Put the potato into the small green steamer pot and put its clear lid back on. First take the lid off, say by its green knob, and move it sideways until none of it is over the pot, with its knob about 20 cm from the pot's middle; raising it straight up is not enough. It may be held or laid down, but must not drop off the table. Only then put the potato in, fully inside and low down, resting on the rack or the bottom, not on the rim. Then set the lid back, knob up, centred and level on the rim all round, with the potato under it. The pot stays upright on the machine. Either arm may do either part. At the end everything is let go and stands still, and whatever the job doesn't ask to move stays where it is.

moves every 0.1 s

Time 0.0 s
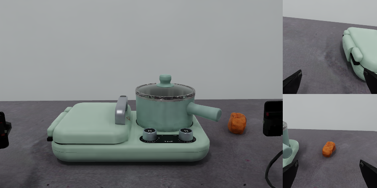C514 R572540367500508600600495500088 L427549366509522597599486494088

R500501507496501501500 L509497505499503501500
R500502514492502501500 L519494510498506502500
R501498524489504503500 L532485518499510504495
R502496531487505504500 L540478524500513505495
R502497538483506505500 L548475529500515506494
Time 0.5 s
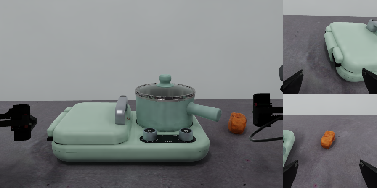C514 R572542377504529596600498497088 L440547373523530592597490479083

R501499542481506505500 L553474532499517506500
R501502543479506505500 L555476532498518506495
R501506541477506505500 L556478531497518507500
R502508540476507505500 L557481530496519507500
R503510539475507505500 L557483529495519507500
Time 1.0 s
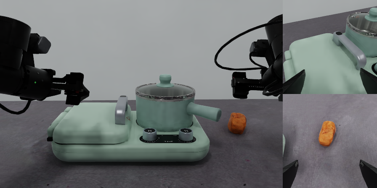C514 R571542398509561578599502488088 L466536388545538581588497453078

R503512538475507505500 L557485528494520508495
R502514536474507505500 L556486527494520508495
R501517535474507505500 L556487526494520508495
R501519534474507505500 L556488526494520508500
R502521528475506505500 L552489523494519508495
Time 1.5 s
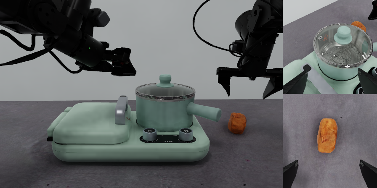C514 R572547419510587549597502477088 L493527403562550561570500429071

R502521523477505504500 L547492521494518508500
R501518515482504503500 L536497515495514507500
R500516510486504503500 L527500510496511505500
R501510504491502502500 L514504503497506503500
R501507499495501501500 L506505500498503502500
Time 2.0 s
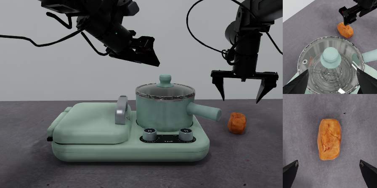C514 R572552427509595529596500472088 L506524409567557548558500418068

R501504498 L502505500
R501504499 L502504501
R501504500 L502504500
R501504500 L502503501
R501503500 L502503500
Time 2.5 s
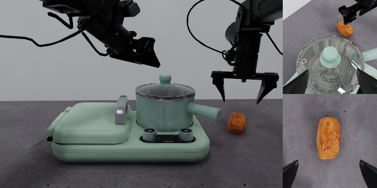C514 R572552426509596528596500472088 L506525409567558547557500418068

L501502500
hold
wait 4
R501510505500502500500 L505505505
R502519510 L510511510
R504531515500504500500 L517516515
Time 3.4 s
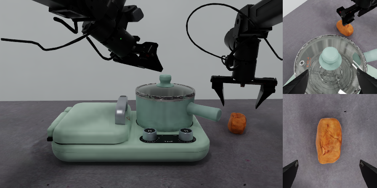C514 R572558428509596527595500470088 L509528411567559545556500417068

R505537518501505500500 L521518519
R505535516501504500493 L520516518501499499491
R504531513501502499493 L517514516501499499491
R504522509501500499488 L513508512501499499487
R503518507501500499492 L510505509501499499491
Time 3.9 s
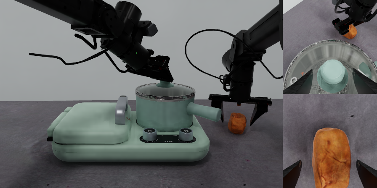C514 R574572434509596526594500466077 L517536418568558545555500417055

R503509505501500499495 L505502506501499500495
R502503503 L502500504
R501500501 L500499502
hold
hold
hold
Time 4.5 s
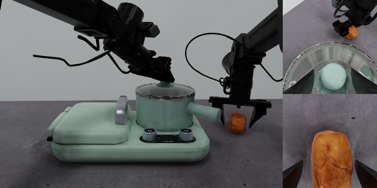C514 R574574435509596526594500466074 L518536418567558545555501417052

hold
hold
hold
hold
hold
R500500500500500500460 L500500500500499500468
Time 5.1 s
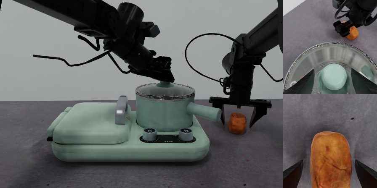C514 R574574435510596527594500466067 L518536419567558546556501417046

R500500500500500500460 L500500500500499500468
R500500500501500500468 L500500500500500500480
R500500500500500500481 L499500500500500500486
R500499500500500500482 L499500500500500500486
R499499500500500500482 L499500500500500500486
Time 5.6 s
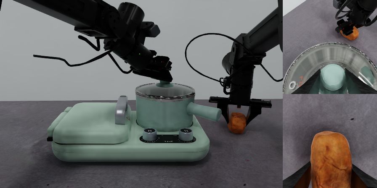C514 R574574435510596527594500466046 L518536419567558546557501418034

hold
R500492500 L500496501
R500485500 L501491501
R500477500500499500490 L501482501
R500474499500497500490 L502474502
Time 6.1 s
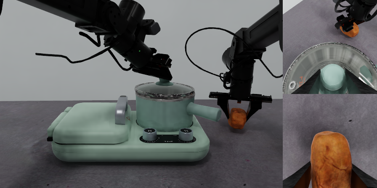C514 R574569435510596527594499467046 L518534419566560545557500418034

R499470499501492500490 L495468501
R498470499502487501490 L490467498
R494465498502481501490 L470476493
R491459497502477501490 L454482491502501498490
R483457495502474501490 L443488491502501498490
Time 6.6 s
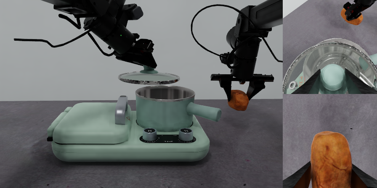C514 R572553434503595531600500491046 L504527415565561545558499418034

R478458493502473501490 L442491491503502498490
R470463490502472501490 L444489489504502497490
R466465489502472501490 L445488488504503497490
R466471489501474501490 L450488489504503497490
R468476489501477501490 L454491489503504498490
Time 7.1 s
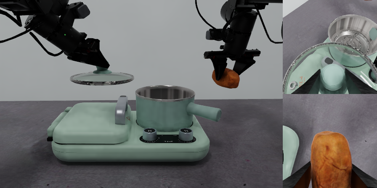C514 R560536431490594533595499531046 L475526411565560547559499419034

R474485490500482501490 L466493490503504498490
R479490493500486502490 L477493491502504498490
R489495496500492502490 L492492494502504498490
R494499498499496502490 L500492496502503498490
R497501499 L504492497502503498490
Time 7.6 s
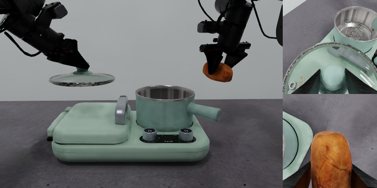C514 R555533428485594532589499545046 L465526409565560546558499419034

R497501500 L505492498502503498490
R497501500 L504492498502503498490
R497501500 L504491499503503498490
R498500500 L504492499502502498490
L502494500
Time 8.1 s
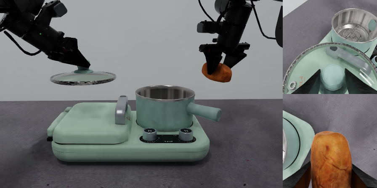C514 R554533428484594531589500546046 L466525408567559545556499417034

L501496501
L501498501
hold
hold
hold
R490500497
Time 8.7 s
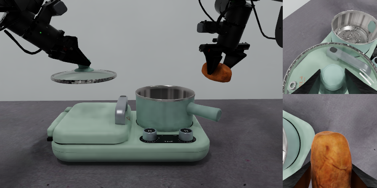C514 R554533428483594531589501546046 L467524408568558546556500417034

R480500494
R464497489
R455493487
R448493485503502499490
R445495484502502499490
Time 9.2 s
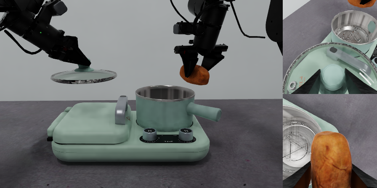C514 R534533422483594529588501548046 L467524408568558546556500417034

R448501485502502500490
R453506486502503500490
R470519492499503498490
R481527496497503497490
R494533500495503496490
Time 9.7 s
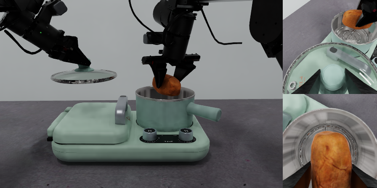C514 R517542416485595526588501547046 L467524408568558546556500417034

R499534501495502496490
R500526502496501497490
R500521502497501497490
R501515502498501498490
R501511501
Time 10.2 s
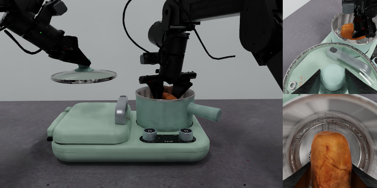C514 R516553416488598519588501547046 L467524408568558546556500417034

R501506502
R501502502
R501499502
R501499502
R502499501
R502499501
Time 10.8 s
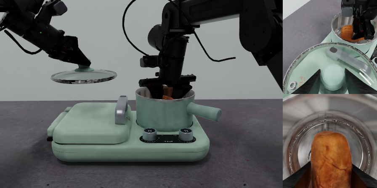C514 R516554416489598519588501547046 L467524408568558546556500417034

R501498501
R501498501
R501498501
hold
hold
